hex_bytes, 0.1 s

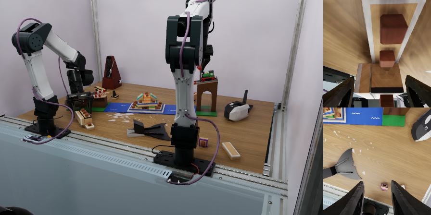R 135 240 1010, 0 95 30, 100 2 -6, 34. L -358 463 1103, 23 87 -43, 87 1 49, 68. Camera 503, 0 37 93, 100 0 0

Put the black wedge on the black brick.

8008008008008008009CD7F67F577780A7FB7F739C
